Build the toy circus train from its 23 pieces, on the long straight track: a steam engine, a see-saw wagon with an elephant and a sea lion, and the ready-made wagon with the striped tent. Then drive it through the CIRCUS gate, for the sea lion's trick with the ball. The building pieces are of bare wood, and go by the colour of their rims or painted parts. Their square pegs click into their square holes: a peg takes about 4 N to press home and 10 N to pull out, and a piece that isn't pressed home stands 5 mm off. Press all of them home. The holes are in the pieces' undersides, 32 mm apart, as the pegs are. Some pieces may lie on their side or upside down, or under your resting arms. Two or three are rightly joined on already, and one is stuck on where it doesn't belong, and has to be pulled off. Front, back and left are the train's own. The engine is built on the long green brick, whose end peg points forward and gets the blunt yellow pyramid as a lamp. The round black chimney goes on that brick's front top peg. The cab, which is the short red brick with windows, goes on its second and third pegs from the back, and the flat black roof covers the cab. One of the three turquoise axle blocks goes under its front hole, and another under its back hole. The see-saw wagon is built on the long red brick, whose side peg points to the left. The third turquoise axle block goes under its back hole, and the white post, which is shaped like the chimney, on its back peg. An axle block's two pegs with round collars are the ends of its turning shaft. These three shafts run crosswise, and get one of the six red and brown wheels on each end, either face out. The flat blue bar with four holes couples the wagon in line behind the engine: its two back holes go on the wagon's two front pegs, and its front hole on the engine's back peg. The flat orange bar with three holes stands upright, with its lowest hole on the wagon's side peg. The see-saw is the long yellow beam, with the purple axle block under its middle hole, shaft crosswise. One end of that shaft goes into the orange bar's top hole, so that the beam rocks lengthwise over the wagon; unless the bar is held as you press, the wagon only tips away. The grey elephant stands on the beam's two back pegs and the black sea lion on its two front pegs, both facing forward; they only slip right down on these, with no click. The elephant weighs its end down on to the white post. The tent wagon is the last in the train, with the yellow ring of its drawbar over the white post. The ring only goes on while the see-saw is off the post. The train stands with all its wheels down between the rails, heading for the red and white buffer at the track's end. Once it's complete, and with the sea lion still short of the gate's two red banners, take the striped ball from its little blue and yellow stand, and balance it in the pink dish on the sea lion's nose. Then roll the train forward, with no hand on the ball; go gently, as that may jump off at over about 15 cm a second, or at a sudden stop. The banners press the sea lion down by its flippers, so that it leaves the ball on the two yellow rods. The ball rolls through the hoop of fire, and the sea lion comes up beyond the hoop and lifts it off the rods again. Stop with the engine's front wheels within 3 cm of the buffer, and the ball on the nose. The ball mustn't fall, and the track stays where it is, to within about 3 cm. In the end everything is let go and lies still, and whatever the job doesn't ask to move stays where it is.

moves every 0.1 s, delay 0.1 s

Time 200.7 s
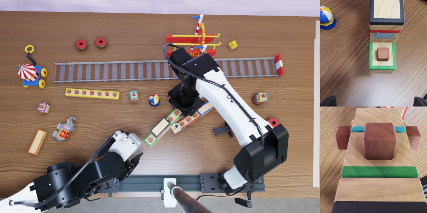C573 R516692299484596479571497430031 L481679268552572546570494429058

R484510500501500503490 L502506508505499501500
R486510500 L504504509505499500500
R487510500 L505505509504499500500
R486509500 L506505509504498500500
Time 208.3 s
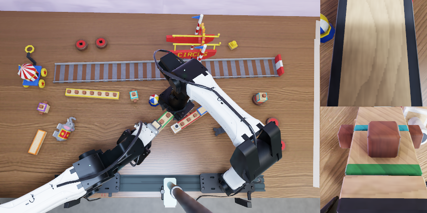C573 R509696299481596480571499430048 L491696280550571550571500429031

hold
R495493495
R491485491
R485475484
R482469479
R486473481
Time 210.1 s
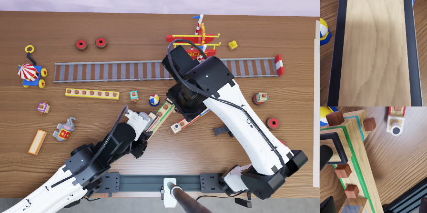C573 R518670298491600504560509421056 L491689284557568545576478438031

R543497514514508488500 L506492491484500487490
R542499517515509488500 L507492492483500486490
R543501520516510487500 L507491494481499484490
R538501518515509488500 L507493494483500486490
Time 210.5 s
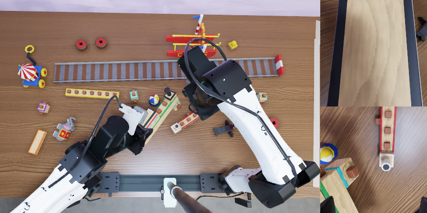C573 R530670301503599514554510416056 L491685284564565541574461446031

R540501519515510487500 L510497496483500485490
R541503520516510486500 L513499497482500484490
R536502517514510488500 L512500498485500485490
R538503518514511486500 L512504498485500484490
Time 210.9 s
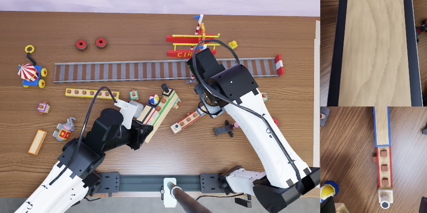C573 R541673305517596522548511413056 L492683286570562535571444457031

R541504519515511484500 L511508498484500482490
R536503516513510486500 L510512496485501485490
R539505516513511485500 L509515496483500485490
R540505518513512484500 L510513495483500483490
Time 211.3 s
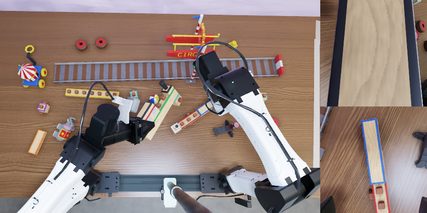C573 R551676308532591525542511410056 L494685288576556532565431467031

R537505516512511485500 L509511496485501484490
R538507517511511484500 L509512495485501484490
R539511518510511483500 L510511495485501483490
R538514516508511484500 L509510495486501484490
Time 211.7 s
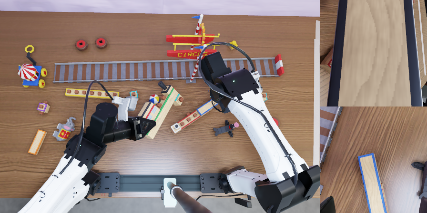C573 R561680311546585527534512407056 L495688289582550529556420480031

R538519517507511483500 L508510495485501484490
R536521518506510483500 L508509496486500484490
R537523517506511483500 L507509496486500483490
R534526517505511483500 L507510496486501483490
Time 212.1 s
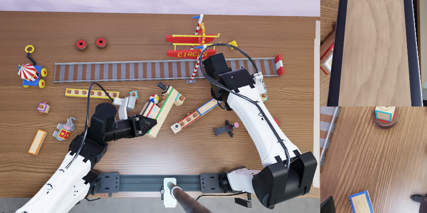C573 R571688315559577522526508404056 L496691290586542528546412493031

R532529515505510483500 L507508497486501483490
R530531515505510483500 L508507497487501483490
R523520511505507487500 L507503494491502487490
R522519511505507488500 L506501494492502487490
